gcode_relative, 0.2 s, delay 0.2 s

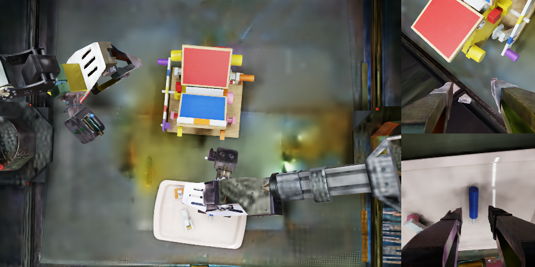R -147 -30 34, -25 5 -97, -17 -99 -1, 22. L 140 132 237, 20 -65 -73, -26 69 -68, 33. Camera -6 -4 846, 4 1 -100, 1 -100 -1

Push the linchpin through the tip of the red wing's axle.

T1 G91 G1 X-0.7 Y-0.5 Z-2.9 A0.0 B0.0 C0.0 S23.5
T2 G91 G1 X0.0 Y0.0 Z0.0 A0.0 B0.0 C0.0 S32.0
